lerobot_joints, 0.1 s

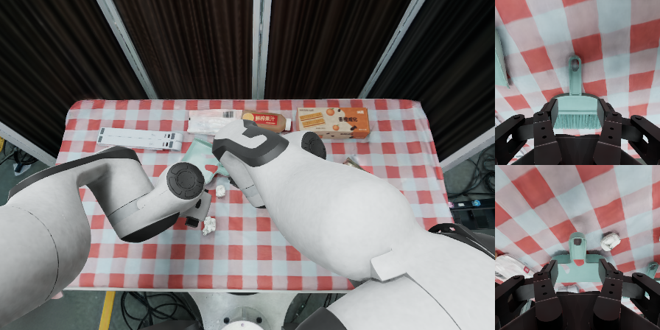R joints 18 17 7 -133 74 160 23, 511 -6 92, 21 48 -85, -92 40 0, 50. L joints 7 2 -23 -152 44 145 4, 398 193 85, 9 38 -92, -98 22 0, 48. Camera 187 -48 897, 39 2 -92, 2 -100 -1
{"right_j1.pos": 18.2, "right_j2.pos": 16.6, "right_j3.pos": 6.6, "right_j4.pos": -133.4, "right_j5.pos": 74.3, "right_j6.pos": 160.1, "right_j7.pos": 23.3, "right_grip.pos": 59, "left_j1.pos": 7.3, "left_j2.pos": 1.7, "left_j3.pos": -22.7, "left_j4.pos": -152.4, "left_j5.pos": 44.1, "left_j6.pos": 144.6, "left_j7.pos": 3.9, "left_grip.pos": 56}

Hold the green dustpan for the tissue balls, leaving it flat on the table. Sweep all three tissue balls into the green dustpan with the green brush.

{"right_j1.pos": 18.3, "right_j2.pos": 17.8, "right_j3.pos": 6.9, "right_j4.pos": -132.6, "right_j5.pos": 75.1, "right_j6.pos": 160.9, "right_j7.pos": 22.5, "right_grip.pos": 59, "left_j1.pos": 7.5, "left_j2.pos": 3.1, "left_j3.pos": -22.3, "left_j4.pos": -151.8, "left_j5.pos": 45.2, "left_j6.pos": 145.0, "left_j7.pos": 3.0, "left_grip.pos": 56}
